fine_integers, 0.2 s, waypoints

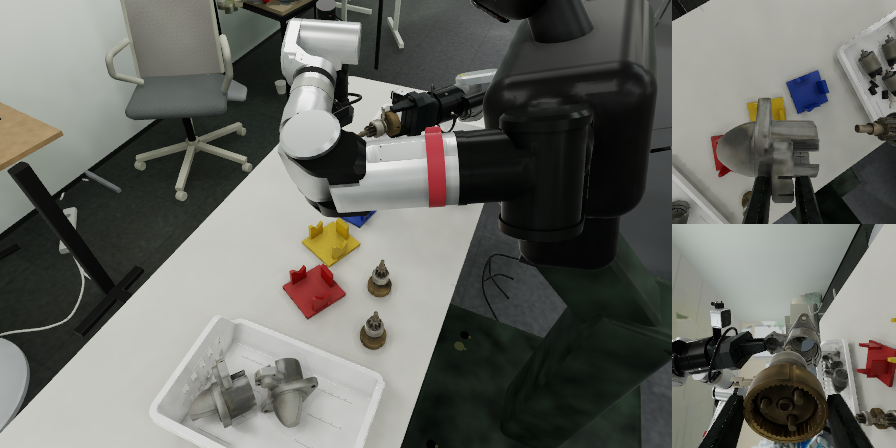R 316 -180 318, 56 83 -1, -1 0 -100, 62. L 402 14 372, 11 -24 -96, -51 -85 16, 17. Camera 41 691 913, 31 -61 -73, -89 -45 0
31565,-18036,31818,-15274,4755,-4606,6158,40228,1415,37166,28221,-7582,2493,1658

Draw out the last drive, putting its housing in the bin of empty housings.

31564,-18034,31810,-15288,4737,-4603,2062,39973,6042,34436,27939,-6421,1862,0
